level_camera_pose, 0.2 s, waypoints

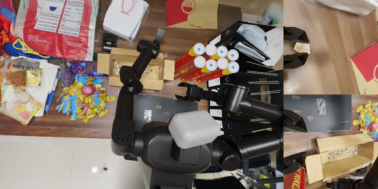R 346 896 92, -42 88 21, 22 -13 97, 55. L 249 1129 491, 21 84 51, 93 0 -37, 23. Camera 1158, 13 99 7, 99 -13 0
R587724273458588521522487597055 L562782373521584551593500463023

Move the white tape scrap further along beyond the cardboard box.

L563783373520584551593500463023
